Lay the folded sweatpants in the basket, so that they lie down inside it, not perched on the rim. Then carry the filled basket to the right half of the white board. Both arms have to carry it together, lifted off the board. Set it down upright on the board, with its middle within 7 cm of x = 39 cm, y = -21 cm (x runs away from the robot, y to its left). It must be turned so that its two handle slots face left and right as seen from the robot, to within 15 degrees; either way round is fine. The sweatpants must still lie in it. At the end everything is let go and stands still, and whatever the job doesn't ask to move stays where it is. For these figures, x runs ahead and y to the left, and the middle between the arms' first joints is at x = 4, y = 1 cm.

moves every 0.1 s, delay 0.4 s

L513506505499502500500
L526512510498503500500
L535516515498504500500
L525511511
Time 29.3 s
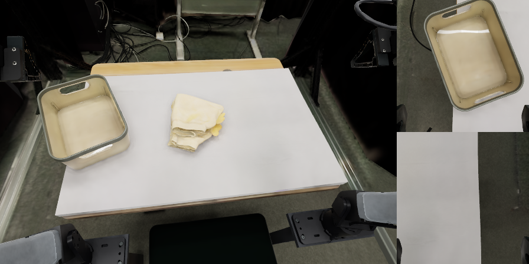C558 R599566338495589546599499512098 L422567316493588547599500515098

L524511511498500500500
L528513513498501500500
L535517516497502499500
L524514512
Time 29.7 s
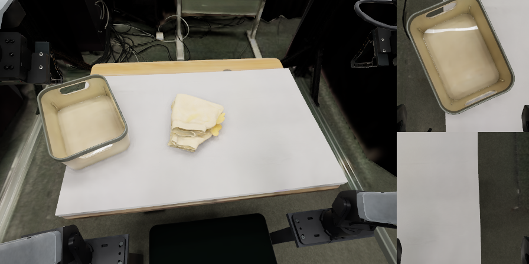C558 R599566338495589546599499512098 L431571319496589545600500509098

L525514512497500500500
L529514514498501500500
L536518516497503500500
L525515511
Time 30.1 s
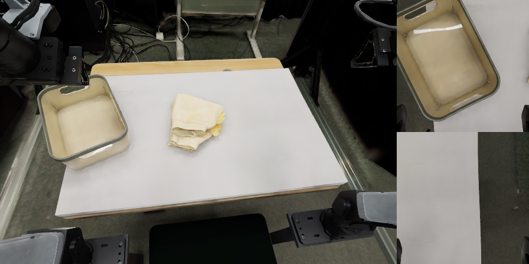C558 R599566338495589546599499512098 L441576323498591542600500505098

L526514511498501500500
L530514513498502500500
L537517516497503500500
L527513513
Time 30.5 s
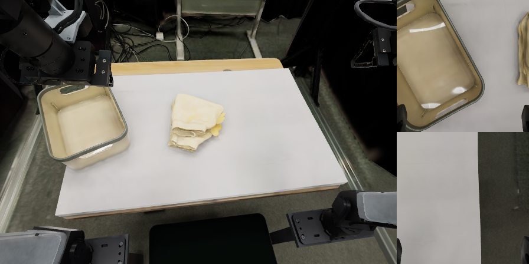C558 R599566338495589546599499512098 L451580327500592540600500500098

L527509514500501500500
L531506516501502500500
L539509519500504499500
L530505517
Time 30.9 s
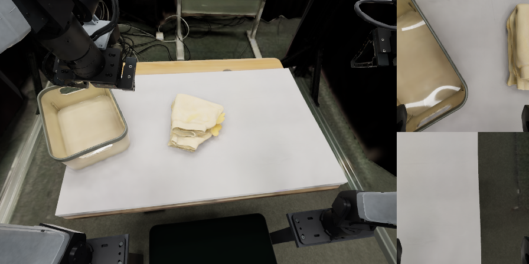C558 R599566338495589546599499512098 L460587331501594535600501496098

L530504517502502499500
L534503518502502499500
L541507521501504499500
L531506516
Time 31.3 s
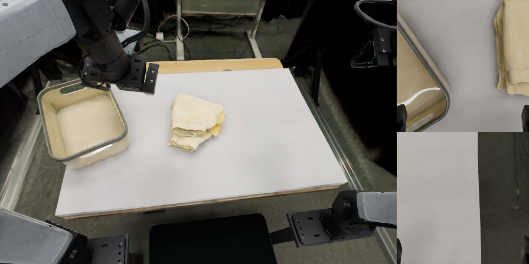C558 R599566338495589546599499512098 L469592334501595531600501492098

L530507516501502499500
L534507517502502498500
L541511520502503498500
L531509515501503499500
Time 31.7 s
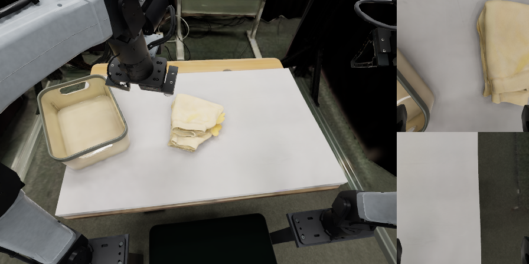C558 R599566338495589546599499512098 L479597338502596528599501488098

L530509515501502499500
L533510517502502498500
L538514517501503498500
L531512513501503498500
